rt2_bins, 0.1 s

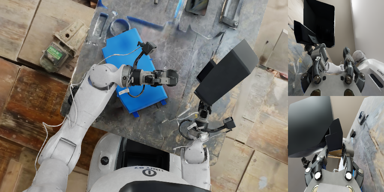R 374 -212 160, 97 -10 21, 19 -21 -96, 43. L 393 -60 297, 3 -98 21, -26 20 95, 51. Camera 280 36 1195, 5 0 -100, 11 -99 1

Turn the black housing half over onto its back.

0 128 128 129 128 128 128 255 128 128 128 128 128 128 149
